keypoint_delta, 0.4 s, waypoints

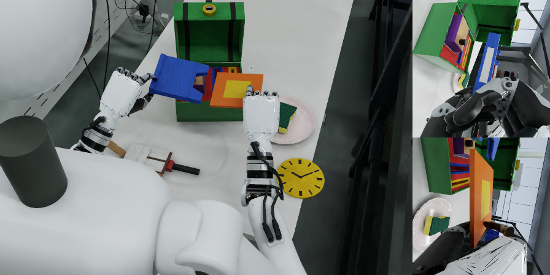R 108 732 729, 5 30 95, -6 -95 30, 7, tips 10 112 189, 8 152 198, -6 116 148, -24 121 145, -43 126 152. L -129 733 769, 78 27 56, 19 -96 20, 22, tips 36 107 188, 39 161 196, 43 120 148, 60 122 142, 74 130 132. Camera 938, 0 77 63, 100 0 0

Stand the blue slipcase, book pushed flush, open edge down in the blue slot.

R481498507499492503500505499t500500500i500500500 L479520493502495493516454500t500500500i500500500
